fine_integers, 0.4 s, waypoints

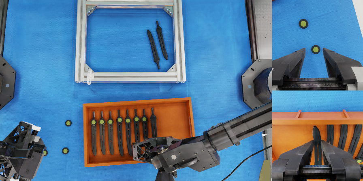R -183 -79 38, 11 0 -99, -8 100 -1, 12. L -209 262 57, -13 -37 -92, -95 31 1, 31. Camera -162 16 787, 19 -4 -98, 1 -100 4
-18293,-7924,3817,-1213,30312,-127,1194,-20861,26244,5668,16366,-22595,3221,3050

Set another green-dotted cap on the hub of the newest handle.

-18298,-7935,3841,-1213,30315,-119,0,-20870,26748,2980,16000,-23071,3233,3120
